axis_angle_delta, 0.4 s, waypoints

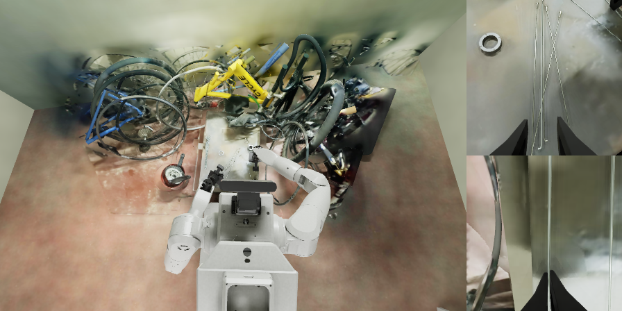R 505 -116 13, 0 1 -100, 3 100 1, 2. L 379 133 107, 58 -35 -74, -52 -85 0, 26. Camera 32 43 1557, 31 0 -95, 2 -100 0

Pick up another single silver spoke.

right position: -0.3 0.2 2.7; rotation: 0.48 0.67 0.56 0.2; gripper: 0.0
left position: -0.6 -0.9 0.0; rotation: -0.10 -0.29 0.95 1.9; gripper: 2.7
